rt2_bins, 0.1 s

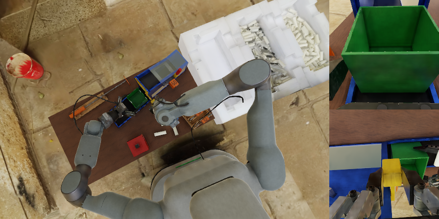R 422 50 358, 32 10 -94, -31 95 -1, 24. L 500 146 217, 28 -87 -40, -95 -30 0, 100. Camera 275 58 1493, 8 -4 -100, -38 -92 0

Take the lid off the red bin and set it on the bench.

0 128 128 128 128 128 128 255 126 135 133 127 128 127 0
